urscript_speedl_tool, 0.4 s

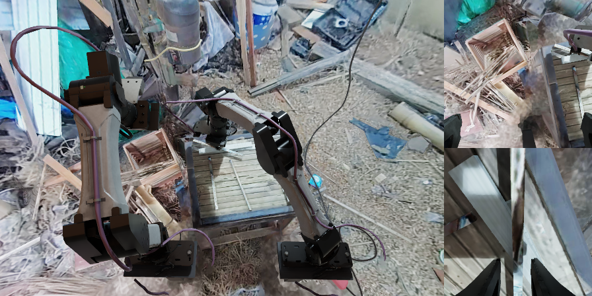R -17 821 529, -1 100 0, 31 0 95, 22. L -227 554 434, 1 89 46, 100 0 -2, 90. Camera 869, -1 85 53, 100 1 0

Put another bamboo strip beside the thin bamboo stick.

speedl(in_tool([-0.001, 0.000, 0.020, 0.00, 0.00, 0.00]), a=5) # right
rq_move(191) # right
speedl(in_tool([0.000, 0.000, 0.000, 0.00, 0.00, 0.00]), a=5) # left
rq_move(0) # left
